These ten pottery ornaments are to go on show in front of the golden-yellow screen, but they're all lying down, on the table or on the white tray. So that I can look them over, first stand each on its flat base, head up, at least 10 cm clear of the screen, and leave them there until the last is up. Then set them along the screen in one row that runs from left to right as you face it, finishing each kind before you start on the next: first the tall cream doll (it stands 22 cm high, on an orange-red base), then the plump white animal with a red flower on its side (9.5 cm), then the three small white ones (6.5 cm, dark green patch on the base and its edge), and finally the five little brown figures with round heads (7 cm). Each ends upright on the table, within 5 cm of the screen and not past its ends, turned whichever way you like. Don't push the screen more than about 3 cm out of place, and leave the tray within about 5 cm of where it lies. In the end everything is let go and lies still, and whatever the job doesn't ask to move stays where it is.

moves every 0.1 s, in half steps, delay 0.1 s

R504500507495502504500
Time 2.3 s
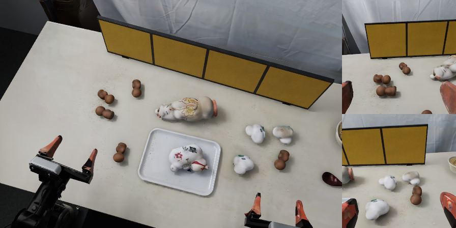C565 R571699283523521595597502477100 L435697321534513593594506465100

R507502517489504507500
R515504533481506514489
R521498546480508518489
R530504558477512521483
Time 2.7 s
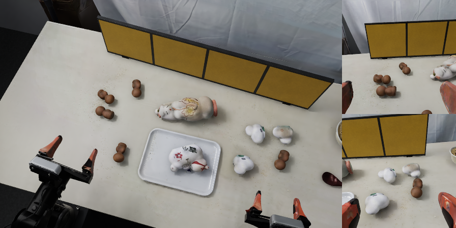C565 R572702286522532592597505475093 L435697321534513593594506465100

R537514567475516521488
R543532573473518522479
R546544579473520522485
R550564578475520521484
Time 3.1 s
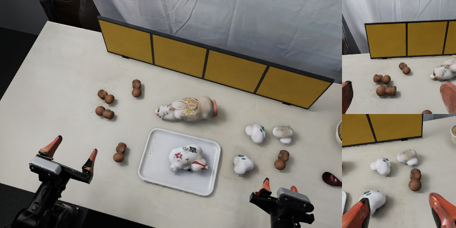C565 R576706294523548584594510469072 L435697321534513593594506465100

R554576576474522519491
R553586564476522517495
R548586555479520514500
R540574539484516511500
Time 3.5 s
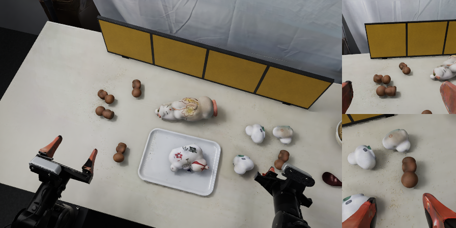C565 R584722306524568569589513456056 L435697321534513593594506465100

R533558530490514509500
R524532520495510505500
R514514515
R509500510
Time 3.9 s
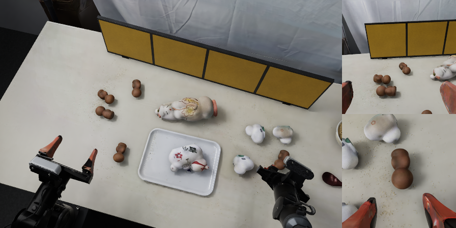C565 R588731310525574562585514449056 L435697321534513593594506465100

R508498506
R508498506
R508498506
R508498506
R505498503
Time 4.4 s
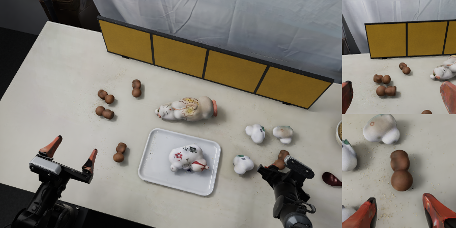C565 R588731311526574562584514448056 L435697321534513593594506465100

hold
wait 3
R506518515
R512536530501498498500
R517542539
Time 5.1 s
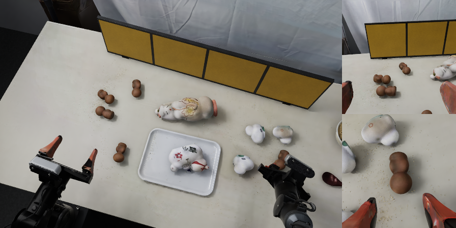C565 R589733312526574562584514448056 L435697321534513593594506465100

R517540539
R514532536
R512528530
R509522525502498499500
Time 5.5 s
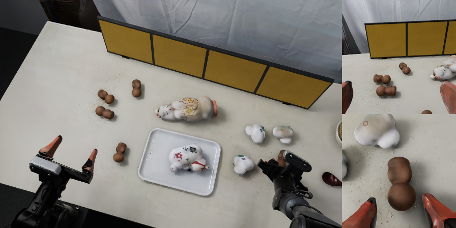C565 R592739317526574562585513449056 L435697321534513593594506465100

R508518521
R503510512
R502504506
R501500502500500500495
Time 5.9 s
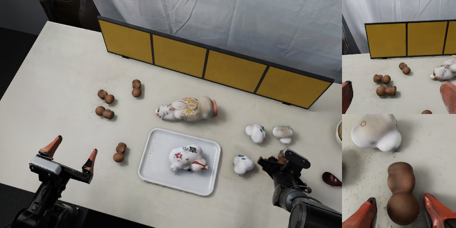C565 R593743321526573563585513450056 L435697321534513593594506465100

R500500500500500500495
R500500500500500500490
R500500500500500500490
R500500500500500500490
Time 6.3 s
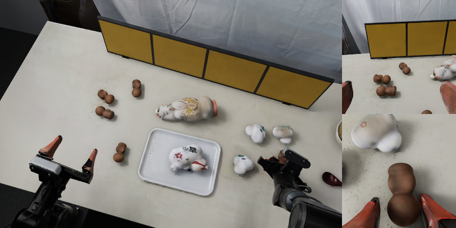C565 R593743321526573563585513450046 L435697321534513593594506465100

R500500500500500500490
R500500500500500500490
R500500500500500500490
R500500500500500500495
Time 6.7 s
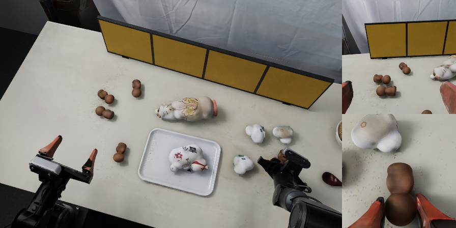C565 R593743321526573563585513450037 L435697321534513593594506465100

R500500500500500500495
R500500500500500500495
R500500500500500500505
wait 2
R502470499501502502500
R504440501499504502500
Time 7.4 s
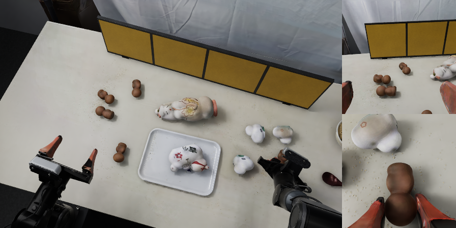C565 R593742321526573563585513450037 L435697321534513593594506465100

R520424488496520516500
R533420477495536528500
R539438460493552541500
R537454453490558546500
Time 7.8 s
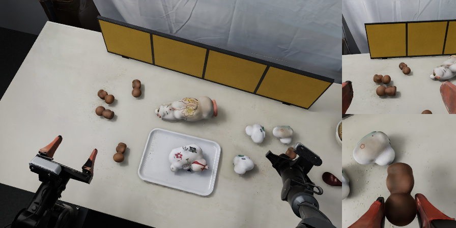C565 R597732319527577558577519440037 L435697321534513593594506465100

R529464448491558550500
R523466448493560552500
R514466451496562553500
R507466450496562553500
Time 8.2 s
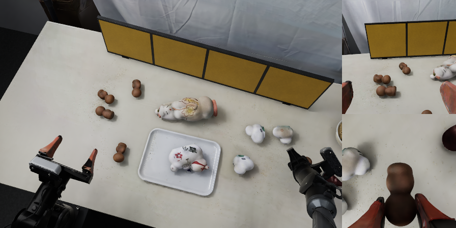C565 R603726312523586545546531417037 L435697321534513593594506465100

R499470452496560553500
R492474455496558555500
R485478459499556556500
R480482464499556558500
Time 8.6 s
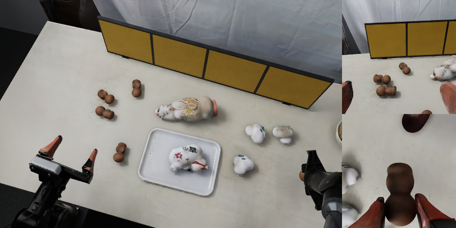C565 R604723304512593536506535407037 L435697321534513593594506465100

R474486472502554560500
R471490479504554559500
R472500487506552561500
R472508495507550562500
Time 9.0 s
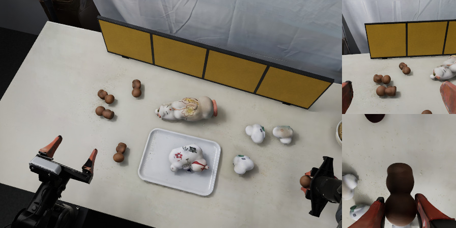C565 R602721299495593536466532411037 L435697321534513593594506465100

R476510504511550563500
R480512510513552563500
R487510514516552560500
R490510515516552560500
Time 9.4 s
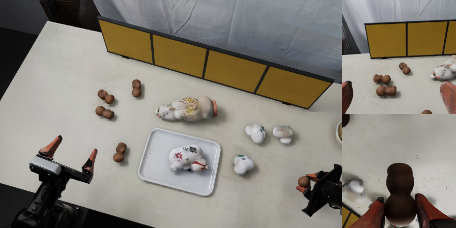C565 R602723299479587545434521428037 L435697321534513593594506465100

R494510514517546555500
R495510514516544552500
R493522512515532539500
R492534508510522528500
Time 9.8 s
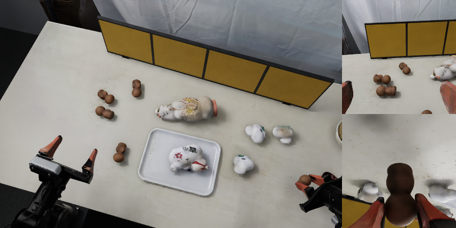C565 R603726301472577558414506450037 L435697321534513593594506465100

R488532508507510517500
R489524505505504509500
R491516505504502505500
R490514503504500505500
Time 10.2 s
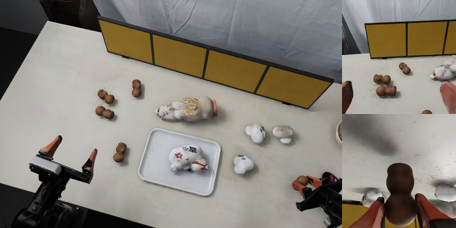C565 R603731301470573561410500456037 L435697321534513593594506465100

R488512503504500505500
R488512501504500505500
R488510501504500505500
R488508501504500505500
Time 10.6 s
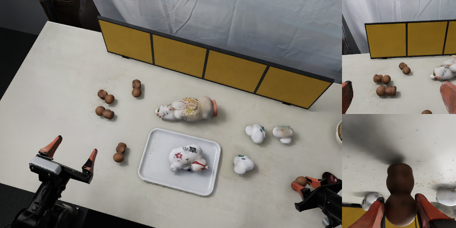C565 R603734302470573561410500456037 L435697321534513593594506465100

R488504503504500505500
R488500503504500505500
R488498503504500505532
R488496501504500505532
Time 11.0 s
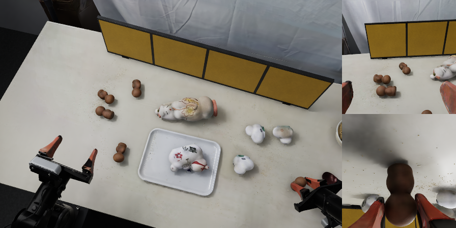C565 R603735302470573562410500456042 L435697321534513593594506465100

R488496501504500505521
R488496501502500506500
R490496503
R492498502
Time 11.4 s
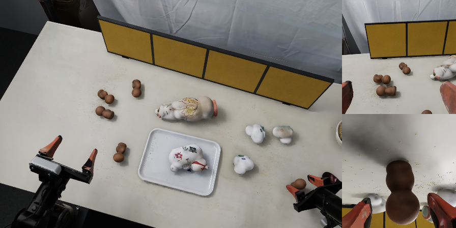C565 R603735302470572562410500456068 L435697321534513593594506465100

R494498502
hold
hold
hold
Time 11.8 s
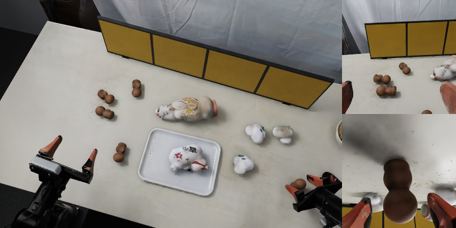C565 R602735302469571563410499456068 L435697321534513593594506465100

hold
R503472497
R507446494502500499500
R514412505499504498500
R523394515496508493500
R523406560494520491511
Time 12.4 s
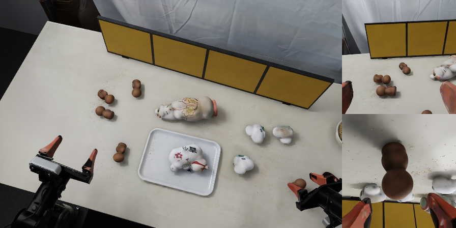C565 R602729302468571563410497457068 L435697321534513593594506465100

R517426599494528491511
R502464630498536492519
R500490643504542493514
R495522628507542494508
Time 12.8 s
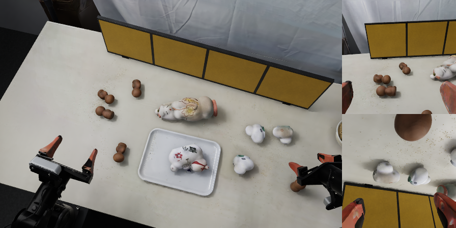C565 R603717314477574563405497468084 L435697321534513593594506465100

R495544609503540495500
R496552576499534496500
R497552551496530495500
R503532526497520497500
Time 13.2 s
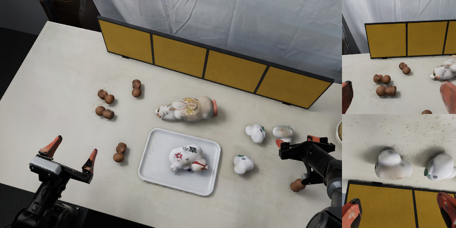C565 R599724334492574567401500489092 L435697321534513593594506465100

R509516512499510496500
R511504503499504496500
R511500501
R511500501
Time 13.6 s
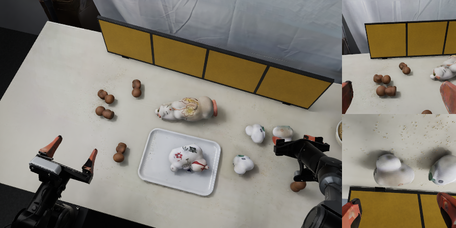C565 R598727336496574567400499494092 L435697321534513593594506465100

R511500501500502494500
R509500502
R504500501
hold
